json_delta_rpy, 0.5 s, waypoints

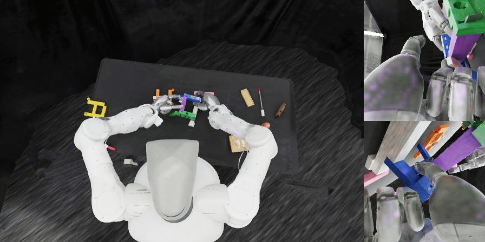R 554 -81 60, 22 75 -62, -95 31 4, 9, tips -39 -87 194, -40 -102 194, -24 -78 98, -3 -82 92, 18 -87 80. L 501 -3 128, -3 -98 -21, 82 9 -57, 56, tips -51 61 200, -50 127 200, -25 75 101, -5 78 96, 15 80 86. Camera 42 -27 1288, 30 1 -96, 2 -100 -1

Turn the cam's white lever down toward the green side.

{"right": {"position": {"x": 0.4, "y": -0.2, "z": 0.1}, "rotation": {"roll": -0.1, "pitch": -0.1, "yaw": 0.2}, "grip": 0.00, "thumb": {"thumb_x": -0.4, "thumb_y": 0.6, "thumb_z": 0.4}, "index": {"index_x": 0.0, "index_y": 0.1, "index_z": -0.1}, "ring": {"ring_x": 0.0, "ring_y": -0.1, "ring_z": -0.1}}, "left": {"position": {"x": -8.1, "y": 3.9, "z": -8.0}, "rotation": {"roll": 0.0, "pitch": 0.1, "yaw": 0.1}, "grip": 0.61, "thumb": {"thumb_x": 0.0, "thumb_y": 0.1, "thumb_z": 0.0}, "index": {"index_x": 0.1, "index_y": -0.3, "index_z": 0.0}, "little": {"little_x": 0.0, "little_y": 0.1, "little_z": -0.1}}}
